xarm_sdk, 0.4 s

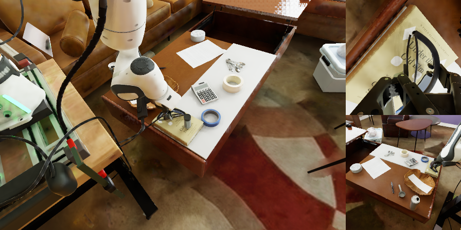R 424 -164 64, 24 8 -97, 55 81 21, 51. Camera 149 -591 699, 35 51 -79, 76 -65 -9
arm.set_servo_cartesian([423.5, -163.8, 64.4, 167.9, 8.8, 144.0])
arm.set_gripper_position(496)

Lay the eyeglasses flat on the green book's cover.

arm.set_servo_cartesian([434.6, -160.4, 58.7, 166.9, 9.3, 144.3])
arm.set_gripper_position(116)
